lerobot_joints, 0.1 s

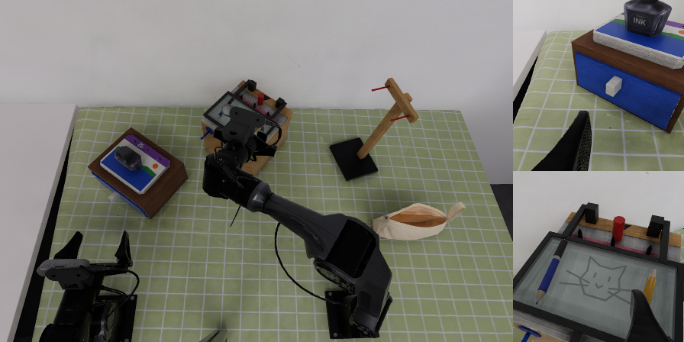R joints 54 115 -98 -61 73 91, 408 -44 232, 81 -30 -50, -35 -94 1, 35. L joints -2 -1 0 1 23 -5, 163 299 147, 98 -2 -21, 0 -100 6, 100. Camera -9 4 851, 44 -8 -90, -2 -100 7
{"right_j1.pos": 54.5, "right_j2.pos": 115.4, "right_j3.pos": -98.3, "right_j4.pos": -60.7, "right_j5.pos": 73.0, "right_j6.pos": 90.5, "right_grip.pos": 35, "left_j1.pos": -1.9, "left_j2.pos": -1.2, "left_j3.pos": 0.0, "left_j4.pos": 1.4, "left_j5.pos": 22.6, "left_j6.pos": -4.6, "left_grip.pos": 100}

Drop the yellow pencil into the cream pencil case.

{"right_j1.pos": 52.3, "right_j2.pos": 115.9, "right_j3.pos": -96.3, "right_j4.pos": -62.1, "right_j5.pos": 69.4, "right_j6.pos": 91.8, "right_grip.pos": 31, "left_j1.pos": -1.9, "left_j2.pos": -1.2, "left_j3.pos": 0.0, "left_j4.pos": 1.4, "left_j5.pos": 22.6, "left_j6.pos": -4.6, "left_grip.pos": 100}
